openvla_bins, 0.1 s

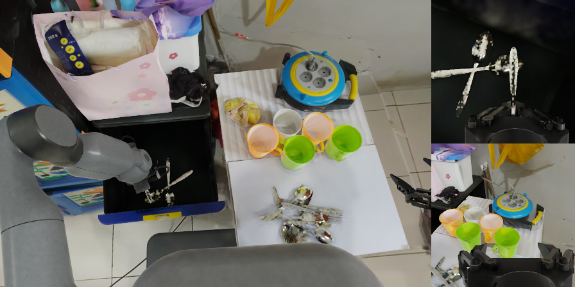R 435 55 761, -32 -48 82, 91 -39 13, 89. L -261 128 1195, -9 26 96, -89 41 -20, 8. Camera 976, 0 -36 -93

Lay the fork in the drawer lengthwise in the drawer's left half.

128 128 128 128 128 128 255 123 129 129 125 129 142 0
